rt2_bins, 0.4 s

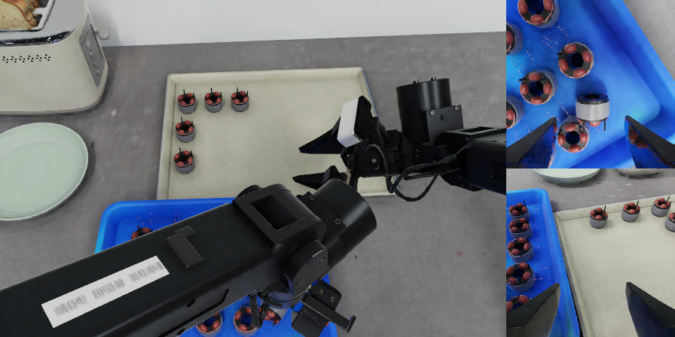R 443 -86 95, 28 84 -47, 95 -31 2, 50. L 259 -28 74, 19 -3 -98, -59 -80 -9, 52. Camera 74 14 604, 58 -4 -81, -7 -100 0

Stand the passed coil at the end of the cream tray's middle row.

0 128 128 128 128 128 128 112 131 127 101 131 130 128 103
